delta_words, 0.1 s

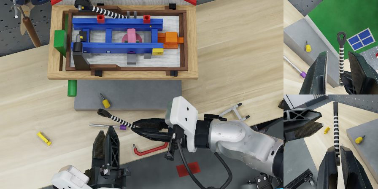R -7 697 127, -96 23 14, 20 25 95, 6. L -63 675 110, -3 13 99, 58 -80 12, 27. Camera 791, 0 96 26, 100 0 0

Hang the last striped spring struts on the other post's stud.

R near 2 tipaway 0 close 6 L right 12 up 1 away 2 tipaway 1 tipright 3 close 1
